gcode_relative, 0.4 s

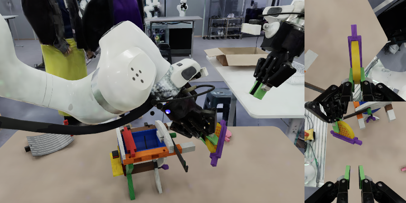R 447 -278 330, -16 46 -87, 99 5 -15, 20. L 374 -152 236, 4 -64 -77, -50 -68 54, 13. Camera -90 -28 567, 90 3 -44, 3 -100 -2

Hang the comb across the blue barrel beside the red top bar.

T1 G91 G1 X1.4 Y4.2 Z-5.4 A-2.3 B8.0 C-7.7 S19.7
T2 G91 G1 X-5.0 Y39.8 Z28.9 A-6.9 B2.8 C6.8 S0.0
